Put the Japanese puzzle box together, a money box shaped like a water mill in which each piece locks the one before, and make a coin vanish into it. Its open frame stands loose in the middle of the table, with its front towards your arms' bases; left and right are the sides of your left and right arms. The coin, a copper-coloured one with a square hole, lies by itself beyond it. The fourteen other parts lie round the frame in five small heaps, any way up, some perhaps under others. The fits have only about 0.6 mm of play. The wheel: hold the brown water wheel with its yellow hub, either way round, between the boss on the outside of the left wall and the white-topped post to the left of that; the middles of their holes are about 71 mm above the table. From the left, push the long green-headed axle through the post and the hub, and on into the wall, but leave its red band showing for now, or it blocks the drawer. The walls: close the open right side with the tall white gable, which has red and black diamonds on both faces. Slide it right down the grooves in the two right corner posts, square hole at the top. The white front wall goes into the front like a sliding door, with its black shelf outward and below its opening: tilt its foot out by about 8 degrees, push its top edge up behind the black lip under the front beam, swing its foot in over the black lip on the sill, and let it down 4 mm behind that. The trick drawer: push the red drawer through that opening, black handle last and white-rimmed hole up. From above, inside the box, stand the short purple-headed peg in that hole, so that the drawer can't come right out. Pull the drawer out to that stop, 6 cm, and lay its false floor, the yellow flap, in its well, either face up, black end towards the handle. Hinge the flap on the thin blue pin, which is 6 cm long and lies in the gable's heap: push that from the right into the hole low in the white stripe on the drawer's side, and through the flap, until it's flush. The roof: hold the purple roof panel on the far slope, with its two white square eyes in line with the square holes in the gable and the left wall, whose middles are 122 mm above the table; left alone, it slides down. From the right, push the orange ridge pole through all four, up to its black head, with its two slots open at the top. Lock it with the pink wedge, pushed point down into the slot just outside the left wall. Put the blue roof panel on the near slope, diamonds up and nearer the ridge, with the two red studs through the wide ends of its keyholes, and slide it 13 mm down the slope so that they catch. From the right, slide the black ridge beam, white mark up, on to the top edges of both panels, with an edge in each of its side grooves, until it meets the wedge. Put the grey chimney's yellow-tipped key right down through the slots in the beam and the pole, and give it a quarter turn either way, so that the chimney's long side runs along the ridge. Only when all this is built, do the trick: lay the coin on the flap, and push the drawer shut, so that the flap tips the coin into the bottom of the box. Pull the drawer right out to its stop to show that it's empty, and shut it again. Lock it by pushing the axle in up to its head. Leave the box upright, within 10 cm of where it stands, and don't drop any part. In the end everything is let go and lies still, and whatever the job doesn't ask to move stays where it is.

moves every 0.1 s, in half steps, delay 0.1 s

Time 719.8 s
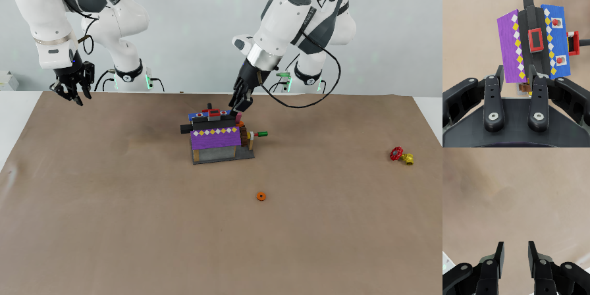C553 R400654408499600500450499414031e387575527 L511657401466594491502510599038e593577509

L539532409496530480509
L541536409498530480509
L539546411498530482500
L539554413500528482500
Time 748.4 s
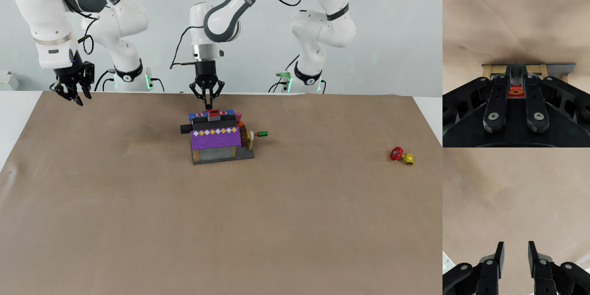C553 R400655408499600500450499414031e387575527 L491696445508582444599499514017e582579509

L502500490
L502500490
L502500490
L502500490
L502500490
L502500490
L502500490
L502500492
L500500492
L500500494
hold
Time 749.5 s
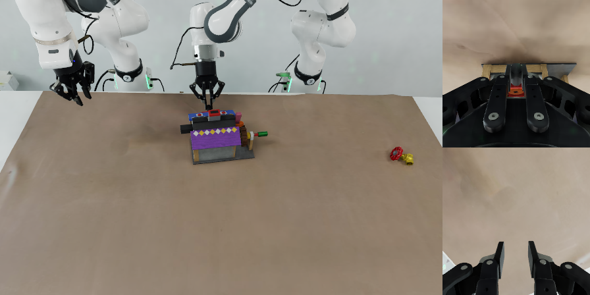C553 R400655408499600500450499414031e387575527 L491696444508583444599500514017e582579509

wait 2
L500500494
L500500488
L502500486
L502500482
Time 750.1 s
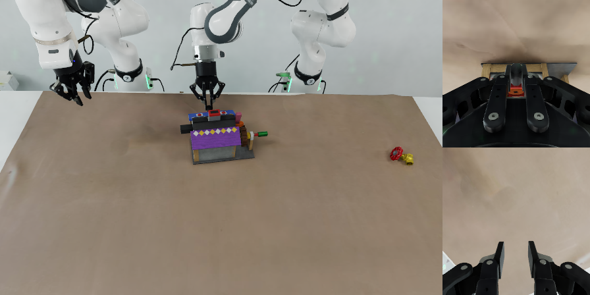C553 R400655408499600500450499414031e387575527 L491697443508583444599500514017e582579508

L502500480
L500500482
L500500480
L500500478
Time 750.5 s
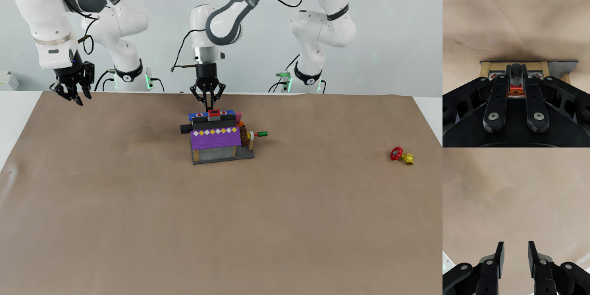C553 R400655408499600500450499414031e387575527 L491697441508583445599500514017e582579508

L500500480
L500500478
L500500476
L500500478
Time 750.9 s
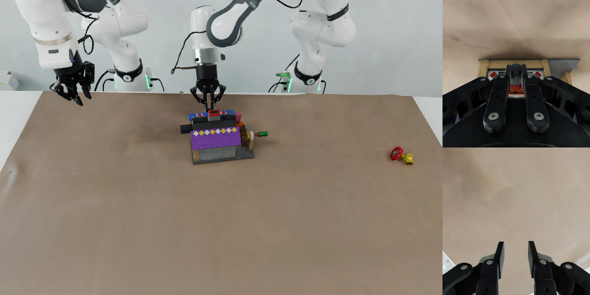C553 R400655408499600500450499414031e387575527 L492697439508583445599500514017e582580507

L500500478
L500500476
L500498478
L500500476
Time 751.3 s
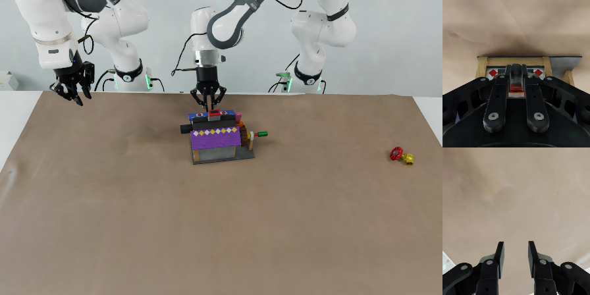C553 R400655408499600500450499414031e387575527 L492697437508583445599500515017e582580506

L500498476
L500500476
L500500476
L502500474
